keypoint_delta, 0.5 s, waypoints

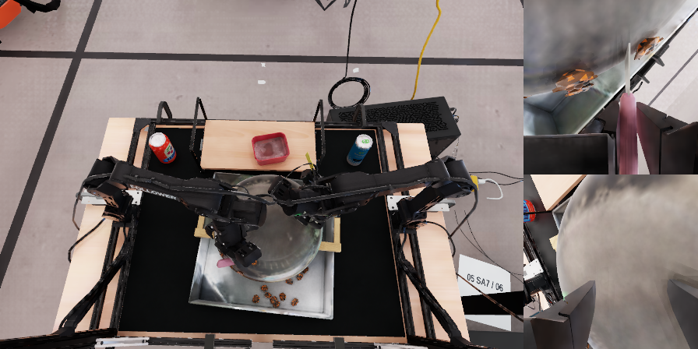R 53 820 276, -50 82 27, 73 57 -37, 50. L -70 840 127, 17 82 -55, 64 -51 -57, 10. Camera 1026, -1 91 41, 100 1 0

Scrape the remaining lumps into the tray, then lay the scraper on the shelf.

R499502500498502501506505498 L512496489492509508505499499
